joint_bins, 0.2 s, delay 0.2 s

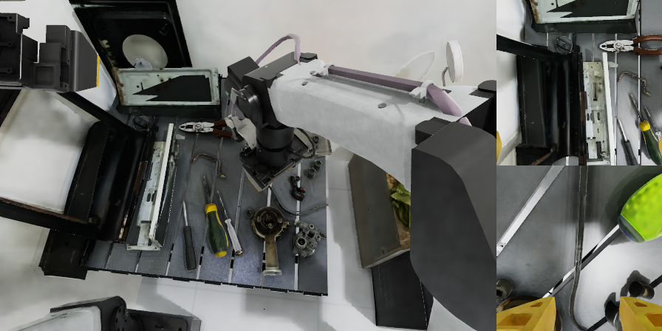R joints 39 117 87 -60 0 -4, 299 11 56, 0 2 -100, 68 -73 -1, 37. L joints 14 78 99 -83 6 11, 281 281 322, 48 2 -88, 2 -100 -1, 94. Camera 55 2 558, 46 10 -88, 11 -99 -6

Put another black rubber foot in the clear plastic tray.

136 126 123 131 128 119 100 128 128 128 128 128 128 255
